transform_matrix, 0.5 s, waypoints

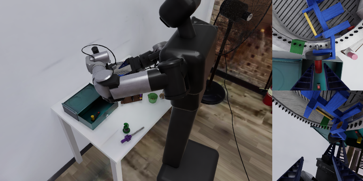R 387 -26 209, 76 33 -56, -61 65 -45, 59. L 427 64 129, -2 -30 -95, -100 7 0, 22. Camera -151 858 1044, 31 -65 -70, -90 -44 1
right matrix: -0.215 -0.614 0.759 0.387 -0.686 0.649 0.330 -0.026 -0.695 -0.449 -0.561 0.209; gripper: 0.059
left matrix: -0.067 -0.998 -0.018 0.427 -0.951 0.069 -0.303 0.064 0.303 -0.003 -0.953 0.129; gripper: 0.022

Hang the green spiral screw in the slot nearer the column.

right matrix: -0.215 -0.613 0.760 0.387 -0.686 0.649 0.329 -0.026 -0.695 -0.450 -0.560 0.209
left matrix: 0.053 -0.999 0.002 0.393 -0.965 -0.052 -0.256 0.101 0.256 0.012 -0.967 0.143; gripper: 0.021
